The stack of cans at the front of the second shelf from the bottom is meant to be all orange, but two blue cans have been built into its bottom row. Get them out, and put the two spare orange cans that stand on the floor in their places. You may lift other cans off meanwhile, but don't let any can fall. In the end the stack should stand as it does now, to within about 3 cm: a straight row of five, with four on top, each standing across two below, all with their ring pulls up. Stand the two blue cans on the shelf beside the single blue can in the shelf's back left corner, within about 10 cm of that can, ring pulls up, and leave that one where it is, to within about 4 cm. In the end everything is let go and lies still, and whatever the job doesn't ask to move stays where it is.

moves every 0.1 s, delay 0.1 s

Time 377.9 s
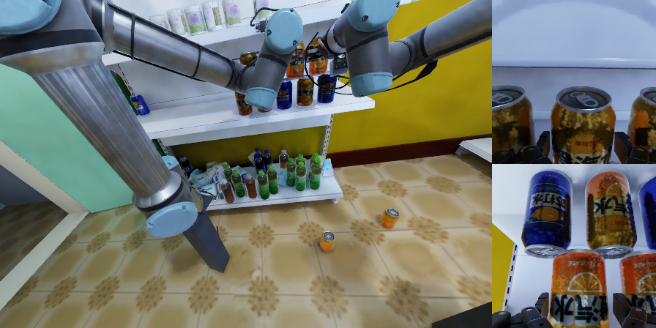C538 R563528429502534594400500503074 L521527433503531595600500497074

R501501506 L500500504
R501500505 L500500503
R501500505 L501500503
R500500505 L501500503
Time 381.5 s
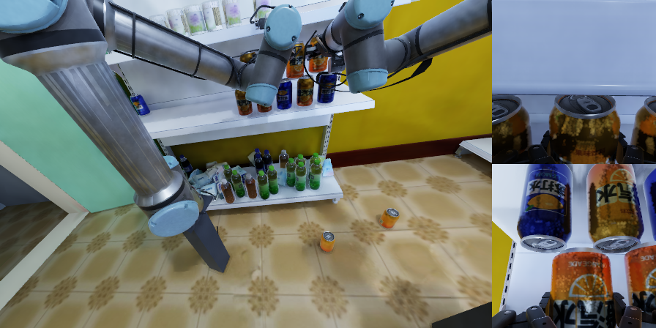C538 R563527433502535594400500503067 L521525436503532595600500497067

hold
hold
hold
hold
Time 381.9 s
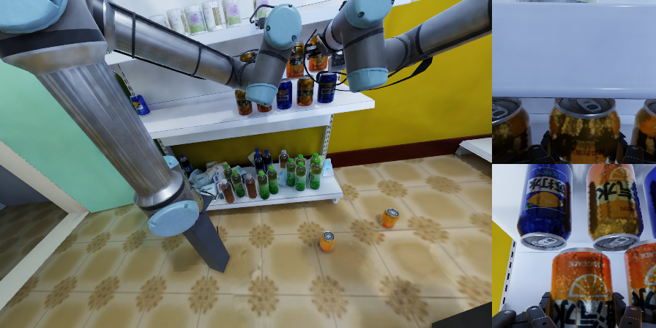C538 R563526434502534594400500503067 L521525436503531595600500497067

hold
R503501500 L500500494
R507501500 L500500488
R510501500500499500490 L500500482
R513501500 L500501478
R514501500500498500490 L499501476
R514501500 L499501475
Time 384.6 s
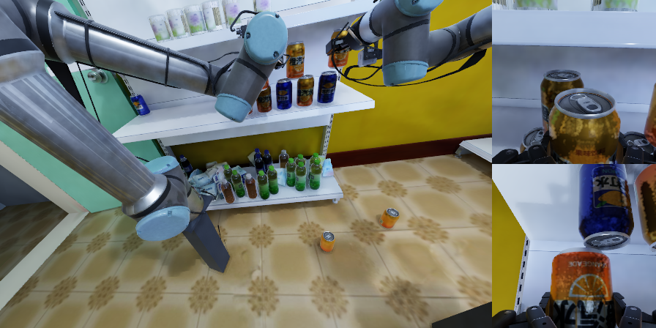C538 R582526434495535594400500495067 L506528416498531595600500503067

R514501501 L475506501500497500490
R514502501 L475506501500497501490
R514502501500498500490 L475506501500497501490
R514502500 L475506501
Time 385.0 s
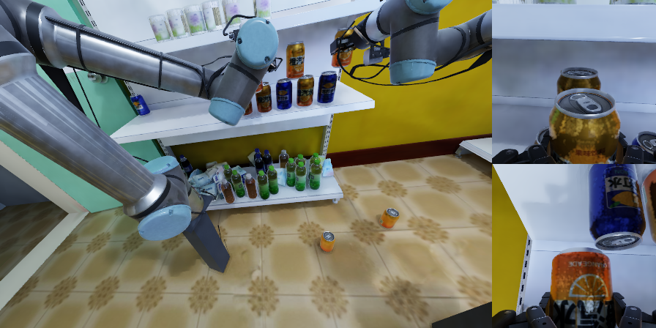C538 R585526435493535594400500493067 L500529417495531595600500505067

R513503501500497500490 L475506501500497500490
R513504502500497500490 L475506501
R513505502500497500490 L475506501500497500490
R512505503500497500490 L475506501
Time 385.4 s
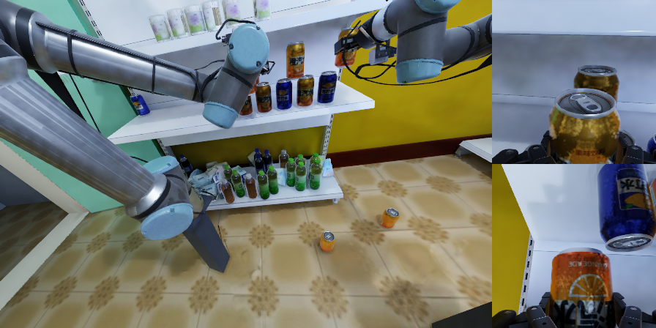C538 R589527435491535593400500491067 L494530417493531595600500507067

R512506503500497500490 L475506501500497500490
R512506503500497500490 L476506501
R511507503500497500490 L476506502
R510508504500496500490 L476506503500498500490
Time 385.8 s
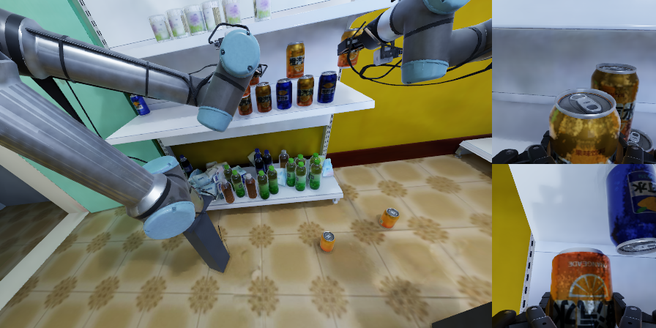C538 R591528436489535593401500488067 L488531417491531595600499510067

R509509505500496500490 L476507505
R508510505500496500490 L476507505500498501490
R508512506500496500490 L477507506
R508513506500496500490 L477507506500498501490
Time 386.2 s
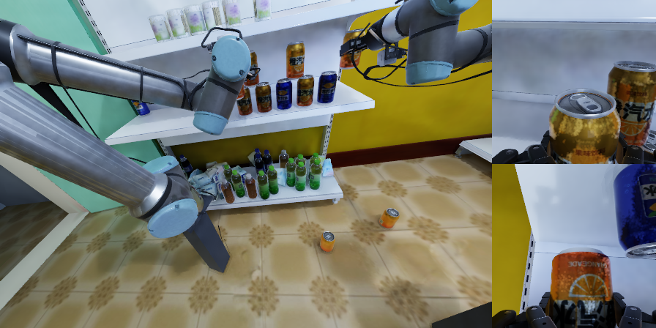C538 R594529437486534593401500485067 L482532418490531595599499511067

R507513506500496500490 L478507508
R506514506500496500490 L479507509
R505514506500496500490 L479507511
R504514506500496500490 L479507512
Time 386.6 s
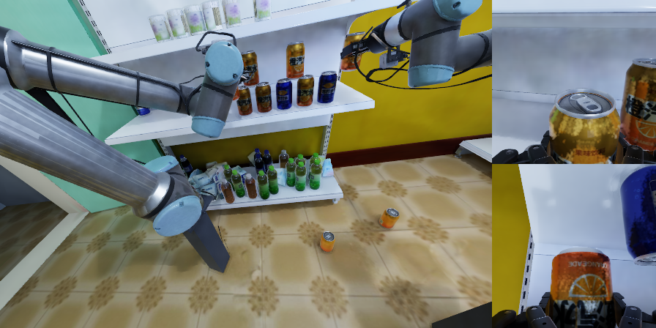C538 R595532438483534592402500482067 L477534420488531594599500512067

R504514506500496500490 L479507513
R504514506500497500490 L480507512
R504514507500497500490 L481507513
R504514507500497500490 L482508514
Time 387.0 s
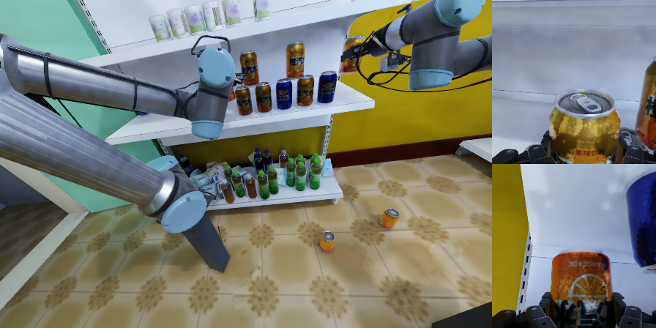C538 R596534440480534592402500479067 L472535423488531594599500513067

R504515507500497500490 L483508516
R503515507499496500490 L483508517
R503515507499496500490 L483508517
R503514507499496500490 L484508517499501500490
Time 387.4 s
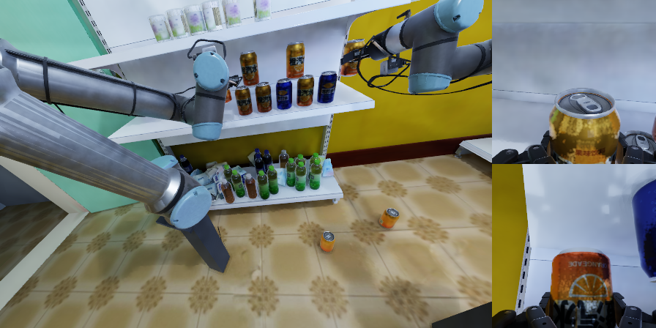C538 R597537441478534591403500476067 L468537427488531594599500513067

R503514507500497500490 L485508517
R503513508 L487508518499502500490
R503513508500498500490 L488509519
R502513508500498500490 L488509520500503500490
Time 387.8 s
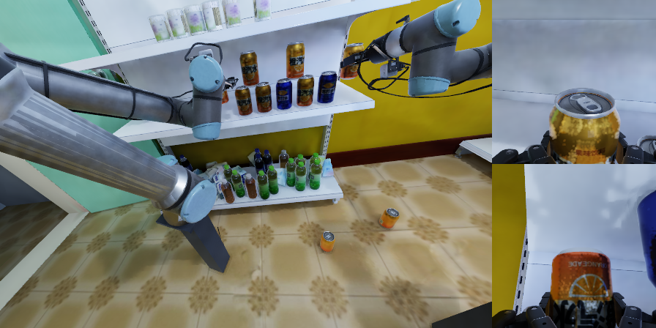C538 R598540443475534591404500473067 L464538431489531594599500512067

R502513508500497500490 L488510520
R502513508 L489510519
R502513508 L491510520500503500490
R502513508 L493511520500503500490
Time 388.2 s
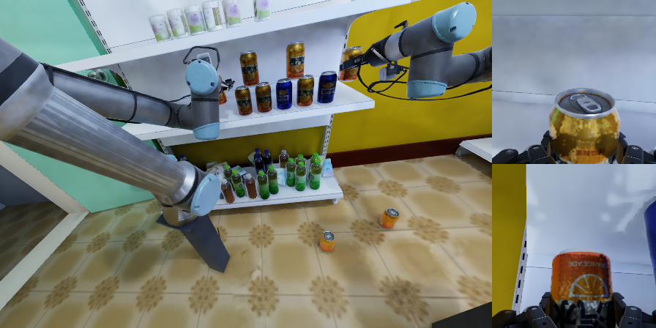C538 R598543445473534590404500472067 L462540436491531595600500510067

R502513508500498500490 L494512521500504500490
R502513508 L495512521500504500490
R501513509 L495512522500504500490
R501512509 L496512521500504500490
